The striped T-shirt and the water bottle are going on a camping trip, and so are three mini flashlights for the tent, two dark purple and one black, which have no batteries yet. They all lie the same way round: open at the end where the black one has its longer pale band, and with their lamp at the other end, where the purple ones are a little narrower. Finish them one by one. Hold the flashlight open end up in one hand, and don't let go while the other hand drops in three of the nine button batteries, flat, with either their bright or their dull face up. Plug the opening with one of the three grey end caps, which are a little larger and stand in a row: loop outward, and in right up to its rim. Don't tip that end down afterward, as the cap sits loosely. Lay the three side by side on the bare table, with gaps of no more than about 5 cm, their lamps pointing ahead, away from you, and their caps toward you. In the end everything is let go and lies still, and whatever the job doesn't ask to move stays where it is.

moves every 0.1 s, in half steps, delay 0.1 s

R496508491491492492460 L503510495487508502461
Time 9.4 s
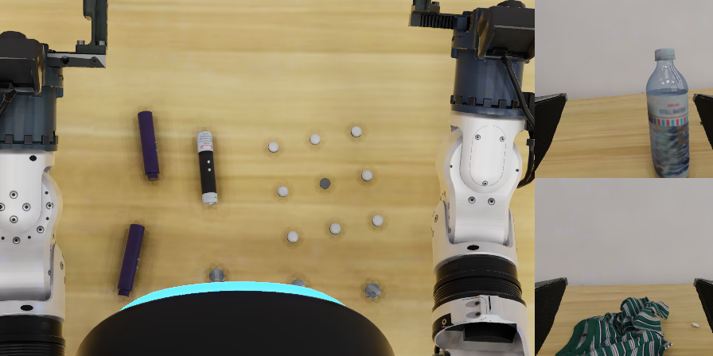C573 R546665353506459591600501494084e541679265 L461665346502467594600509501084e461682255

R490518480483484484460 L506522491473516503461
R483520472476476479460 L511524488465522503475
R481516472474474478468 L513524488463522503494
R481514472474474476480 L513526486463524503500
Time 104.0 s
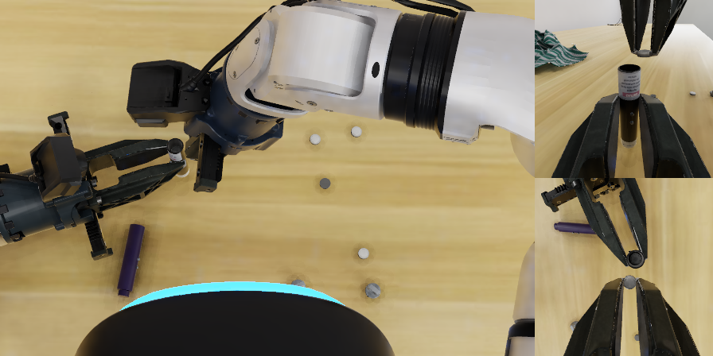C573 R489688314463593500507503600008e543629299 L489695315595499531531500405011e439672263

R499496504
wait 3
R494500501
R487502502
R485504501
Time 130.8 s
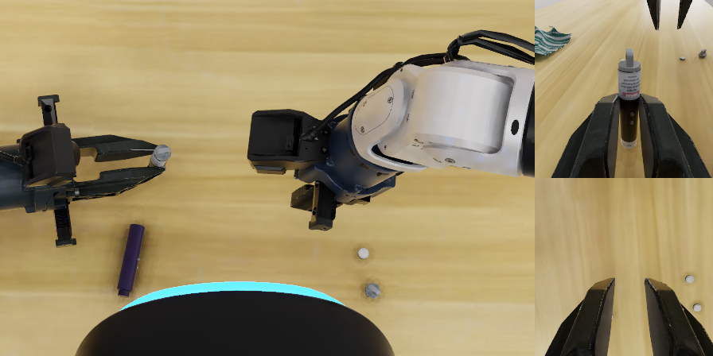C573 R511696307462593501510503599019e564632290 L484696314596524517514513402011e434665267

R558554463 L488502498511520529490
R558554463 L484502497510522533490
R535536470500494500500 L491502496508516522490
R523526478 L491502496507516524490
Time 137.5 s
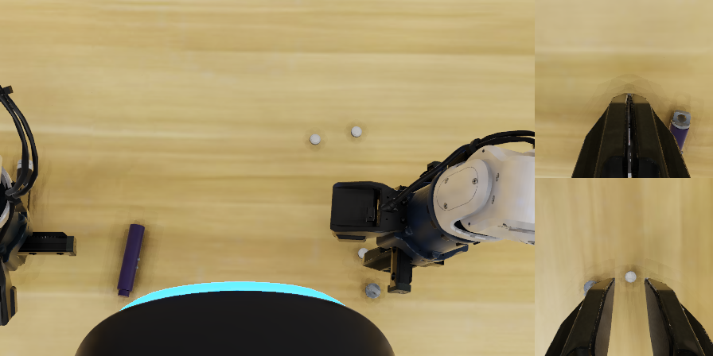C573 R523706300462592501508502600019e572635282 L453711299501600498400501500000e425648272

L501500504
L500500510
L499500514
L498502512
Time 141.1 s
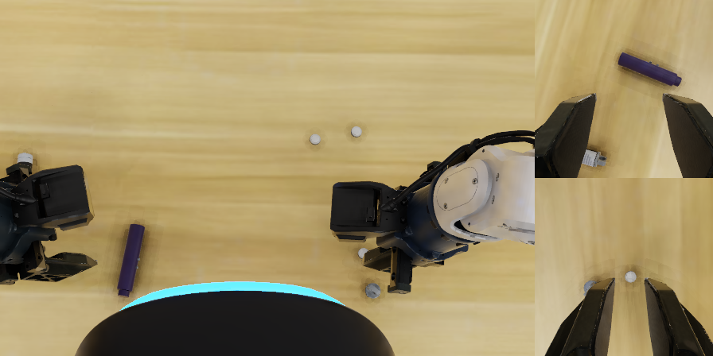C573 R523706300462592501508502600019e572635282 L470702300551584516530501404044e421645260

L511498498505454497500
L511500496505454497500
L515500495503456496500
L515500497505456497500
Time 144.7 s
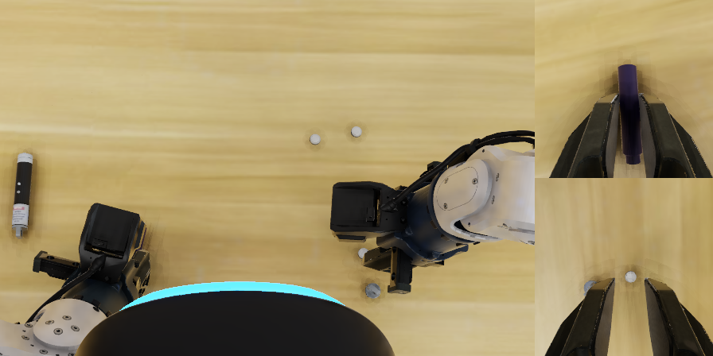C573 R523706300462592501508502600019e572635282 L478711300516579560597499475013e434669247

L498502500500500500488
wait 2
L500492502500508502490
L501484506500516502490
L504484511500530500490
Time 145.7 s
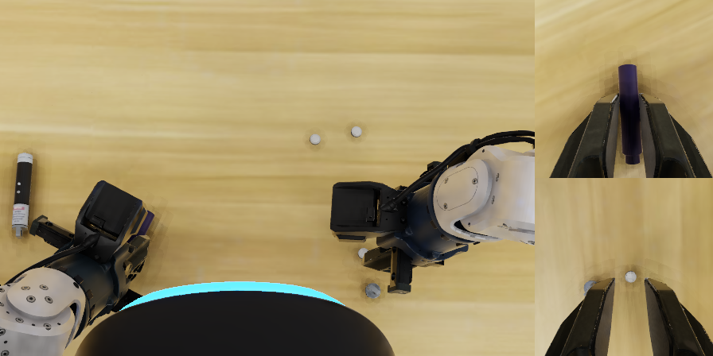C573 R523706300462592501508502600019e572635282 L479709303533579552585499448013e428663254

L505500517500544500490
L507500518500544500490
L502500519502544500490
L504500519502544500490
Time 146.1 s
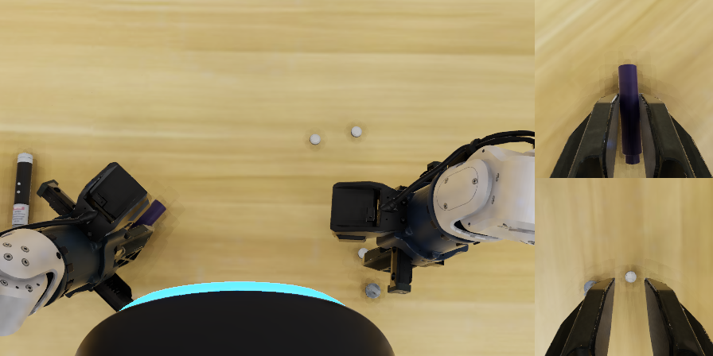C573 R523706300462592501508502600019e572635282 L480710305546579540568498426012e426658261

L502500521502544500490
L504498521502544500490
L502498523502544500490
L500498522504544501490
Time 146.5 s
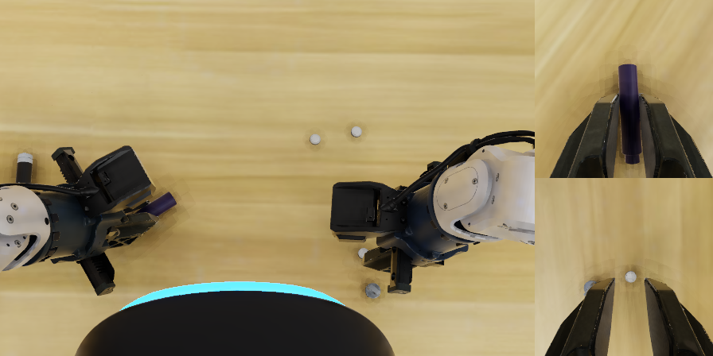C573 R523706300462592501508502600019e572635282 L481710308556579526545498411012e426655266

L502498523504544501490
L504496521504546499490
L504496523504544499490
L500496520504530501490
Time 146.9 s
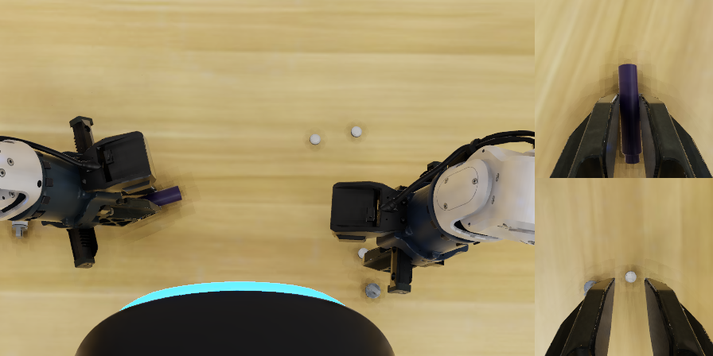C573 R523706300462592501508502600019e572635282 L482710310561579510519498402012e428654272

L501500516504518501490
L499502514504512499490
L503500517505508497490
L499500516
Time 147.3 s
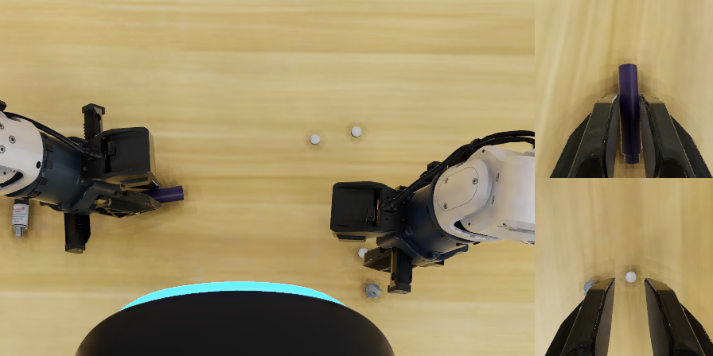C573 R523706300462592501508502600019e572635282 L482711311562578504508498400012e430655274

L498500512
L496500509502498502514
L496498509502498502509
L496498511502498502506
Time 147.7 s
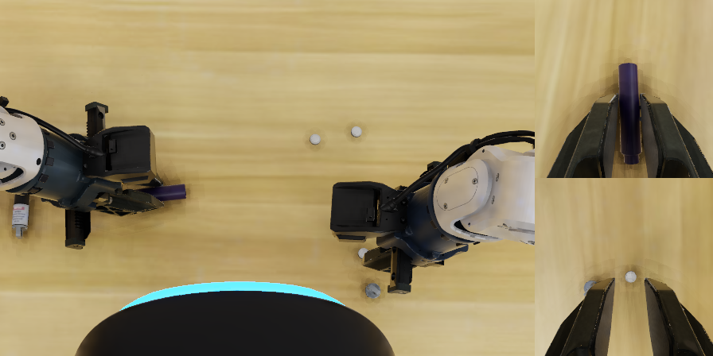C573 R523706300462592501508502600019e572635282 L482712311562578503507498400021e430655275

L497494514
L497494514
L498496510
L498496510503498515500
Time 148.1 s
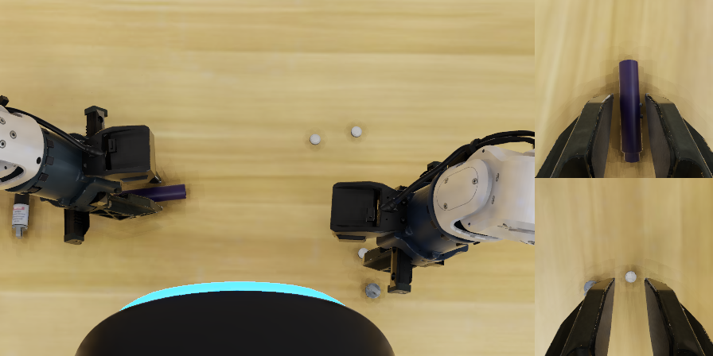C573 R523706300462592501508502600019e572635282 L482712311562579503508498400021e431655276

L498496508500498531500
L502496498496502540500
L504498493494502542500
L500502492495500544500
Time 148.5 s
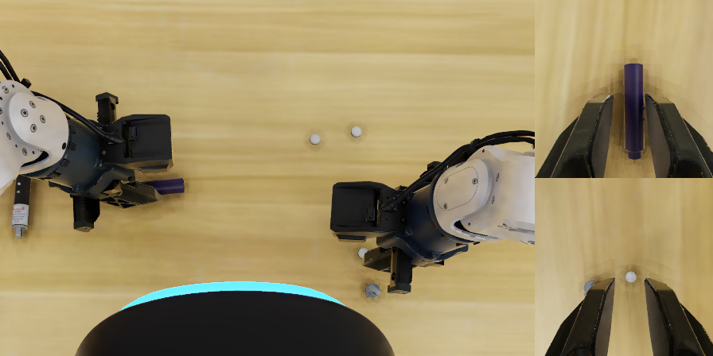C573 R523706300462592501508502600019e572635282 L482711313544589504509500400021e434653281

L497504493495500544500
L495506493495500544500
L491506496495500544500
L493504495495500544500
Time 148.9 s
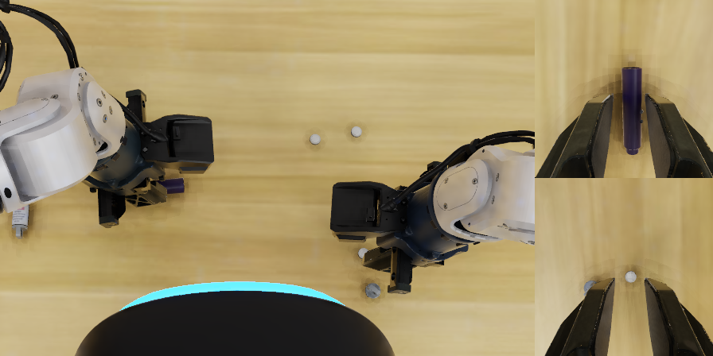C573 R523706300462592501508502600019e572635282 L482711313520598502508500400021e441651288

L491506496493500545500
L486504499496498532500
L490502498497498516500
L490502498
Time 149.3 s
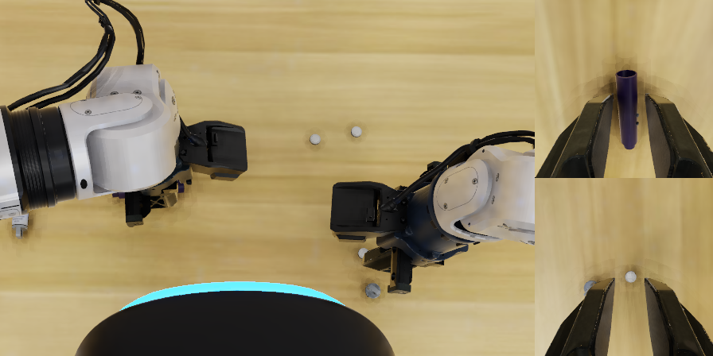C573 R523706300462592501508502600019e572635282 L481712312500600499508499400021e449650294

hold
hold
hold
L505498503500498500500
L509496506500496498500
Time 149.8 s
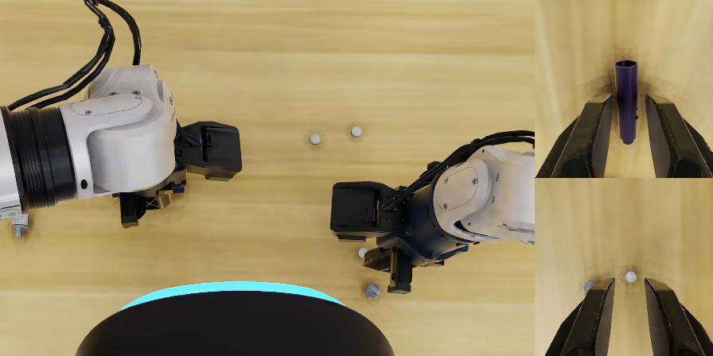C573 R523706300462592501508502600019e572635282 L480712312500600499509499400021e450650294

L509496504
L507496504
L506498501500500498479
L504498501500500500479
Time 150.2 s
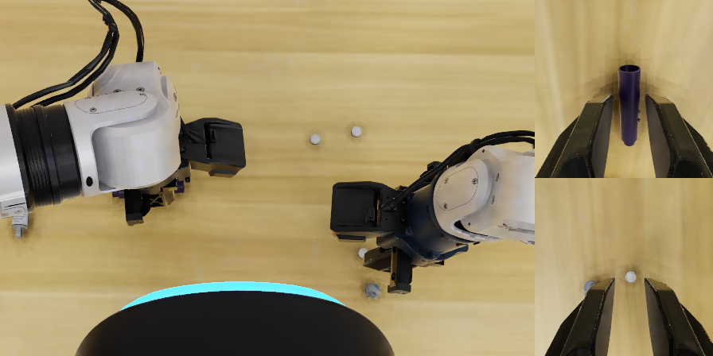C573 R523706300462592501508502600019e572635282 L481712312500600499510499401012e450650294

L504498501500500500488
L504498501500500498488
L502498502500500498488
hold
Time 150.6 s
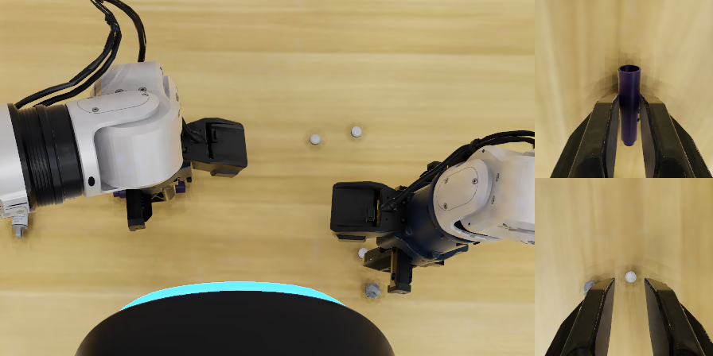C573 R523706300462592501508502600019e572635282 L481712312500600499510499401012e450650294

hold
L500478500
L500458500
L504454499502498490490
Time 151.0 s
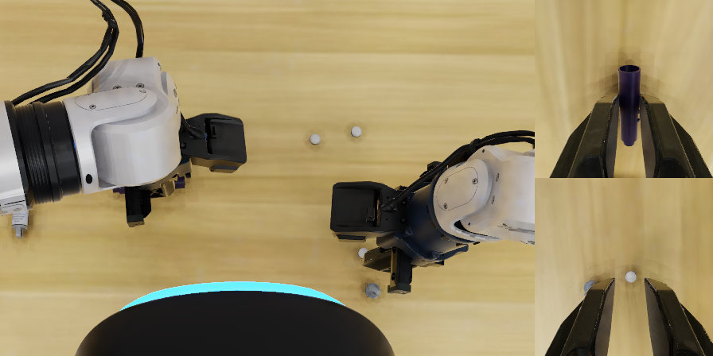C573 R523706300462592501508502600019e572635282 L481708314500600501510501401012e449649294

L509466494502498478490
R500512500 L511478494505498464490
R500524502 L513484498508498459490
R501524504 L518486502511500455490
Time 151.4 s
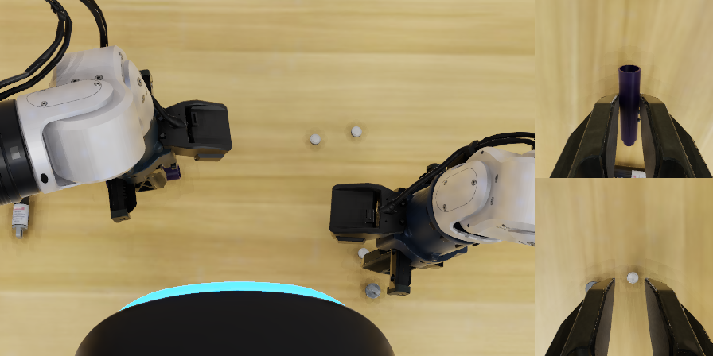C573 R523708299462592500508503600019e572636282 L481705312516599502514500401012e442649290

R501518506 L517484505513498456490
R501512504 L519482506513498454490
R502512502 L522482504513500454490
R502508502 L519482506513500454490
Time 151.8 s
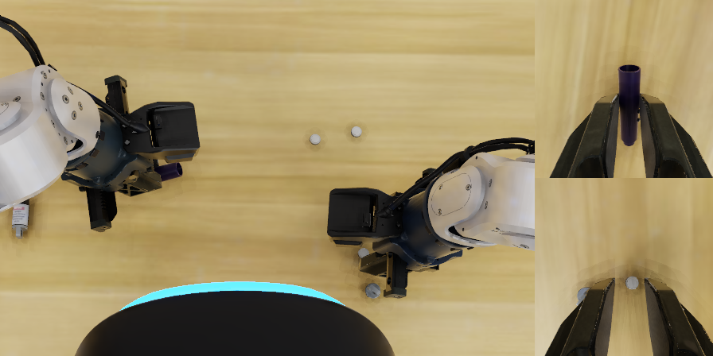C573 R523711299462592501508502600019e571638283 L482704313540591509517502402012e434652281

R502504502 L519480508513498454490
R500502502500500500487 L515482507511496453490
R500500500500500500487 L513482509511496453490e480506457
R502500500500500500494 L515480509513498454490e485508462
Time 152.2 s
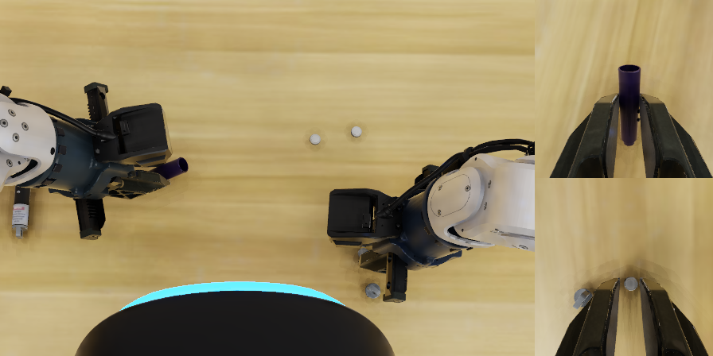C573 R523711300462592501508502600008e571638283 L484702313562577515520503402012e429655272

L513480507513496454490
R498482502 L512482502511496453490
R495464503 L509480506511496453490
R489440504 L509482506511496455490
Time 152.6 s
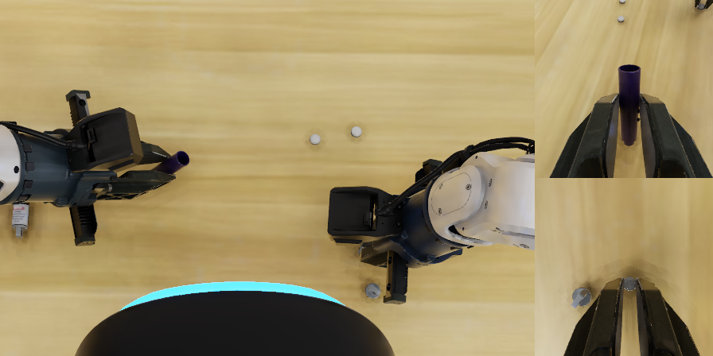C573 R523709301462593502507501600008e571636283 L486700314579557521524503403012e428658266

R483426505 L507484504510496459490
R485434501 L504486503508496469490
R481434502 L504486503506496471490
R475430505 L504488499506496469490
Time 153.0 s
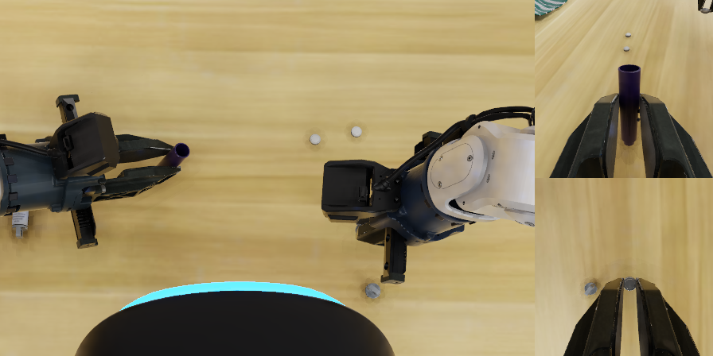C573 R521697302462593502507501600008e571630283 L487698315588540526527504404012e430663263

R472428509 L504490499506496469490
R456446514 L502490498506496469490
R438464522 L500488500506496469490
R435474530 L500490498504496468490
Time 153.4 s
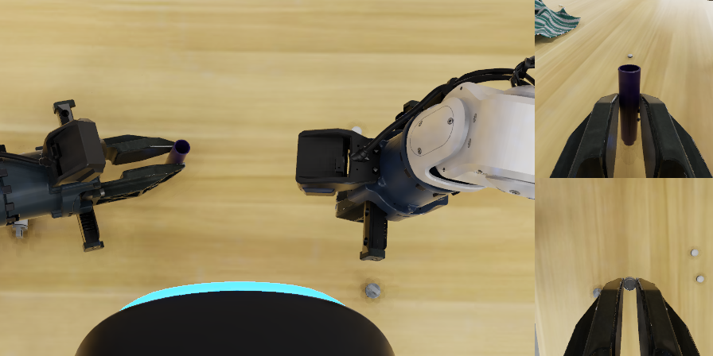C573 R511687304463593500505502600008e565626288 L488696315594520529529502404012e434668262

R435482538 L500492498504496468490
R433492538 L500492498504496468490
R437496538 L496494497505496473490
R457494530 L496496497504498480490
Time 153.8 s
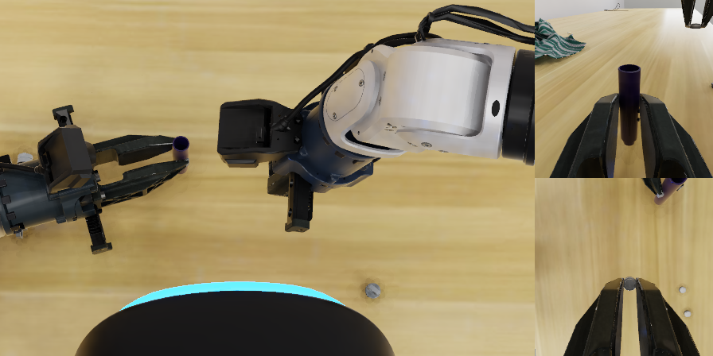C573 R501687308463593499505503600008e556626294 L489695315595504531531500405012e438671263

R466492528 L496498497502498490490
R467492524 L498498498
R465492524 L501496496
R471492523 L501498496
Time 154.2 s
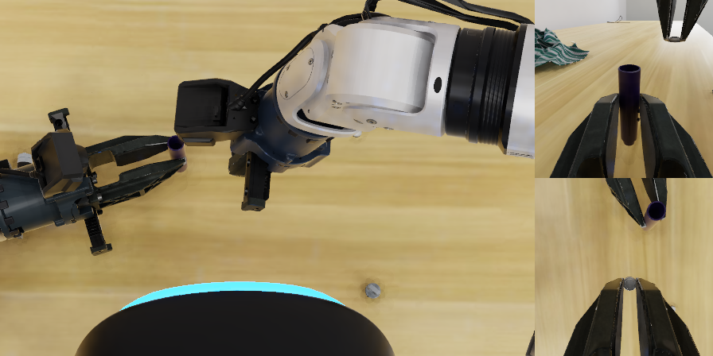C573 R496687312463593500506502600008e550627297 L489695316595501531531500405012e440673263

R476492520 L501498496
R480492516 L501500496
R483492515 L501500496
R483492515 L503500496
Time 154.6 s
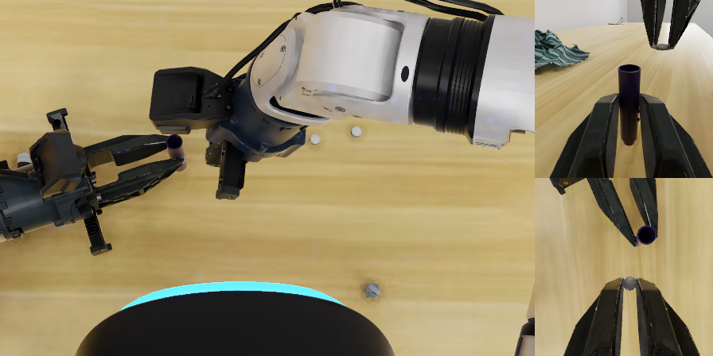C573 R492688313463593500507503600008e546628298 L488694316595500532532500405012e440673263

R481492515
R485492515
R491492513
R494492509
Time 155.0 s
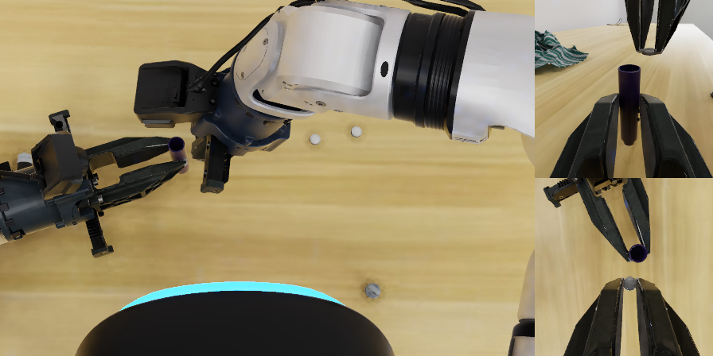C573 R490688314463593500507503600008e544628298 L489694315595500531531500405012e440673263

R495492507
R495492507
R496492507
R497494505
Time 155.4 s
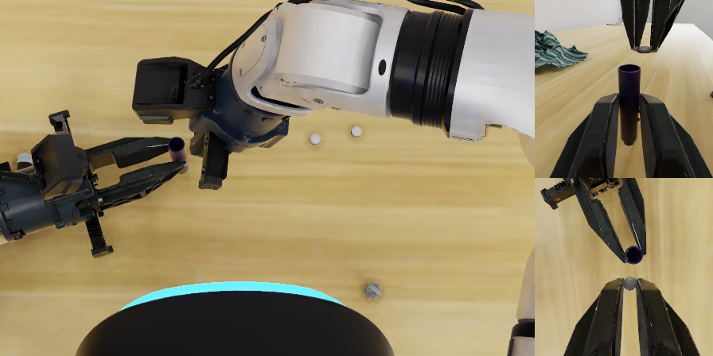C573 R490687315463593501508502600008e544628298 L489694315595500531531500405012e440673263

R497496504
R498498502
hold
hold
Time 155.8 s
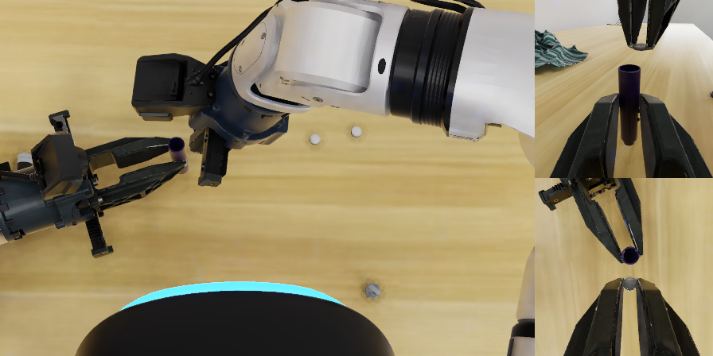C573 R490687315463593501507502600008e543628299 L489694315595500531531500405012e440673263

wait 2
R492502500
R486504499
R485504503
R487504505
R487506505
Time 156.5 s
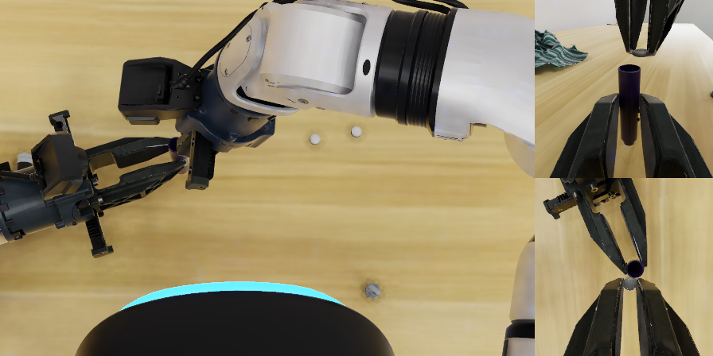C573 R487688315462593500506503600008e541628299 L489694315595500531531500405012e440673263

R489506506
R493504505
R499502506
R503502505
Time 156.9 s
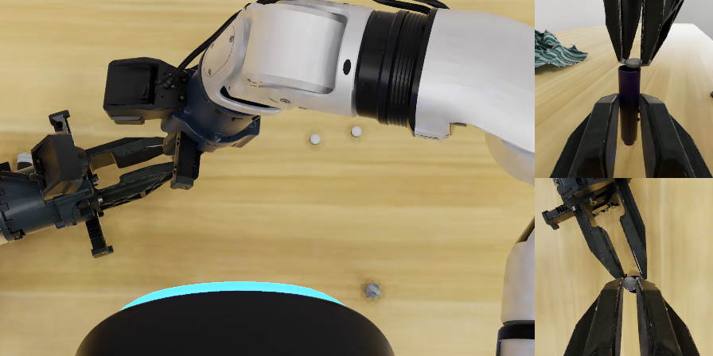C573 R485688315462593500507502600008e539629299 L489694315595500531531500405012e440673263

R504502503
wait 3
R505502503
R507502505
R505502503
hold
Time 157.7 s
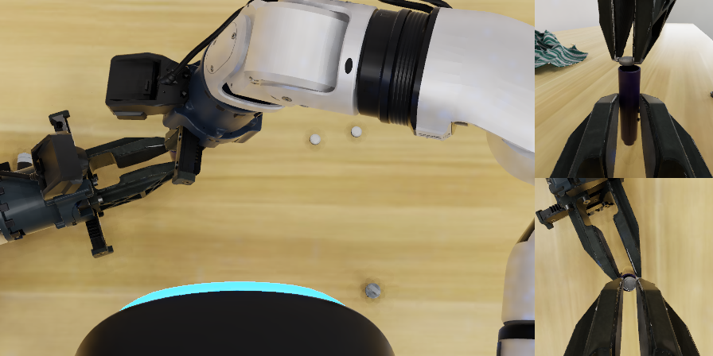C573 R486688316462593501507501600008e540629299 L489694315595500531531500405012e440673263

hold
hold
R502502500500500500504
hold
hold
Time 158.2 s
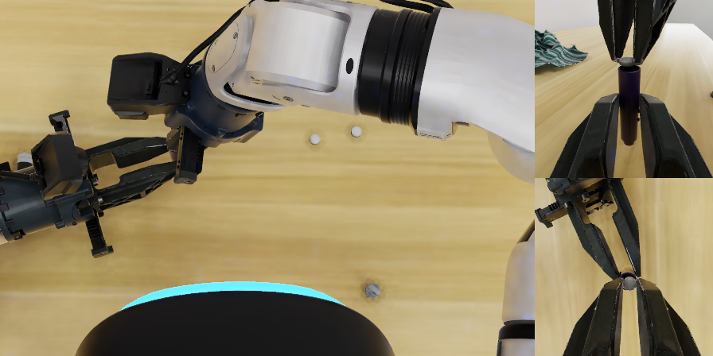C573 R486688316462593501507501600010e540629299 L489694315595500531531500405012e440673263

hold
hold
hold
R521498498
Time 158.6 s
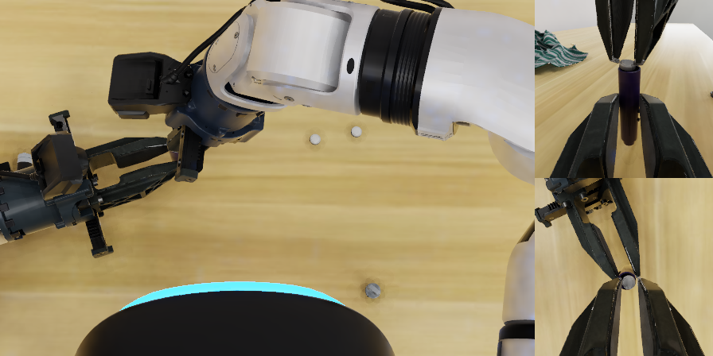C573 R486688316462593501507501600010e541629299 L489694315595500531531500405012e440673263

R541498498
R555516503500498500509
R556534507500496500509
R551538512500496500505
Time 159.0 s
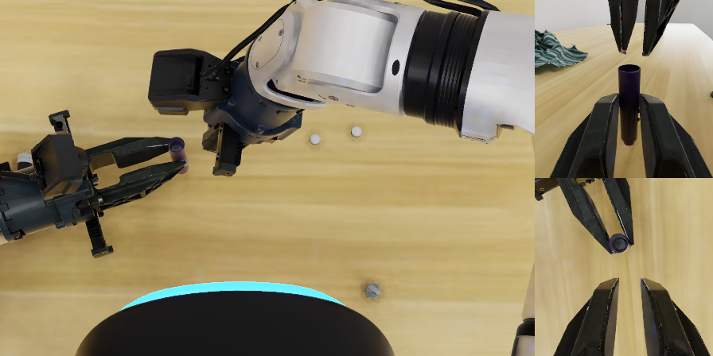C573 R495691317462593501509502600018e547629298 L489694315595500531531500405012e440673263

R553540521
R551544520
R553544523
R535530517
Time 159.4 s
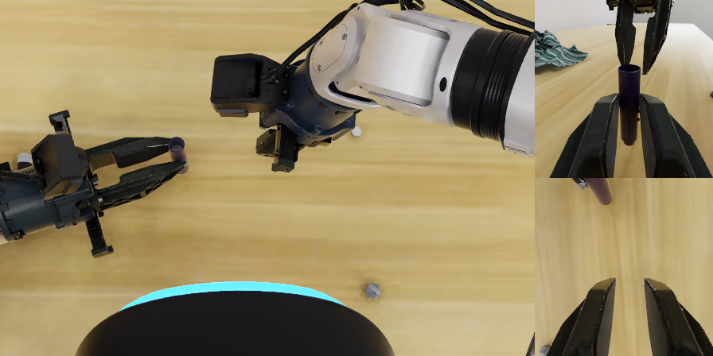C573 R505699321462592501508502600019e553633296 L489694315595500531531500405012e440673263

R529524516
R526522513
R528522514
R522518511
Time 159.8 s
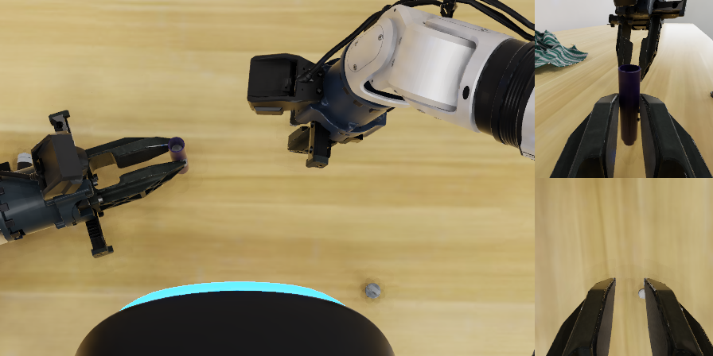C573 R509703322462592501507502600019e555635295 L489694315595500531531500405012e440673263

R518514510
R515510507
R513508507
R513510507
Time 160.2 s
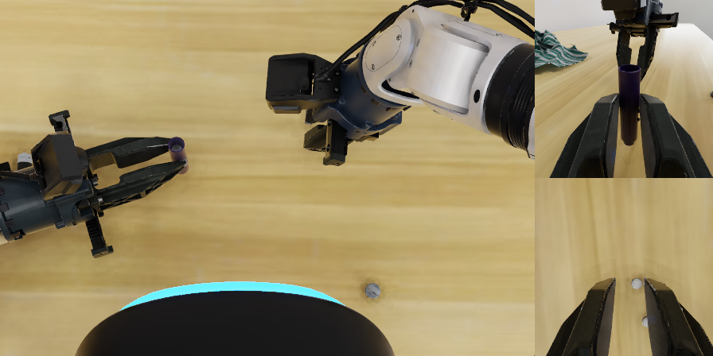C573 R512705324462592501507502600019e556637295 L489694315595500531531500405012e440673263

R513510507
R513510507
R509506504
R505502503
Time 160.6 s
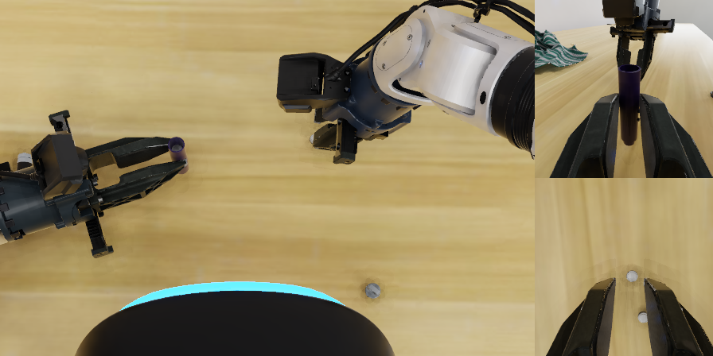C573 R514707324462592501507502600019e557638294 L489694315595500531531500405012e440673263

hold
hold
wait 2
R498512502
R493524503
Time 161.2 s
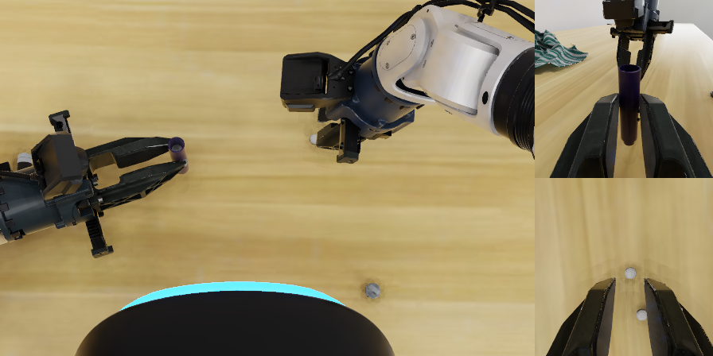C573 R514708324462592501507502600019e556639295 L489694315595500531531500405012e440673263

R495524503
R497518504
R500512502
R498512500
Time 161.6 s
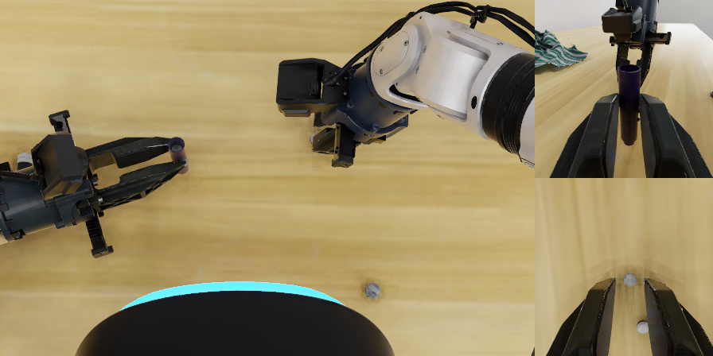C573 R514710325462592501507502600019e555641295 L489694315595500531531500405012e440673263

R498508500
R498506500
R498502500500500500487
R498502498500500498487
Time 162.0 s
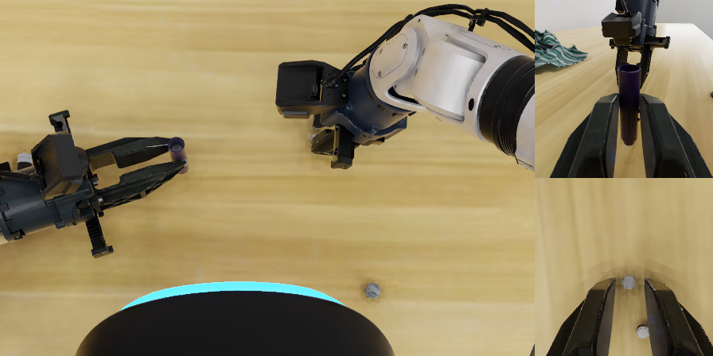C573 R514711325462592501507502600012e555641295 L489694315595500531531500405012e440673263

R498502498500500500494
R498502498
R498502498
hold
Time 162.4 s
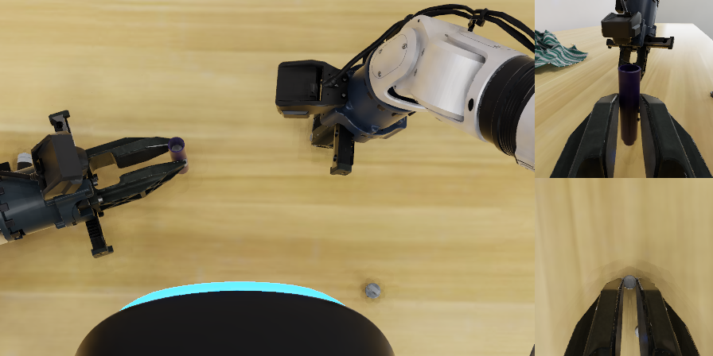C573 R514711325462592501507502600008e555640295 L489694315595500531531500405012e440673263

R496484497
R495466495
R491432494
R485408495
R469394490
